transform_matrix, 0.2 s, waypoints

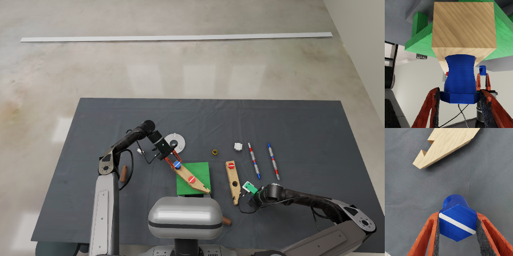R 270 -305 112, 12 12 -99, 69 -73 -1, 32. L 442 68 173, -57 -58 -59, 71 -71 1, 36. Camera 52 -24 1212, 50 1 -87, -1 -100 -2
right matrix: 0.717 0.688 0.115 0.270 0.676 -0.726 0.124 -0.305 0.169 -0.011 -0.986 0.112; gripper: 0.032
left matrix: 0.420 0.709 -0.567 0.442 0.412 -0.706 -0.577 0.068 -0.809 0.009 -0.588 0.173; gripper: 0.036

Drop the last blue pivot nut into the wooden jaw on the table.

right matrix: 0.721 0.681 0.125 0.283 0.672 -0.732 0.113 -0.298 0.168 0.002 -0.986 0.122; gripper: 0.000
left matrix: 0.420 0.709 -0.567 0.442 0.412 -0.706 -0.577 0.068 -0.809 0.008 -0.588 0.173; gripper: 0.000
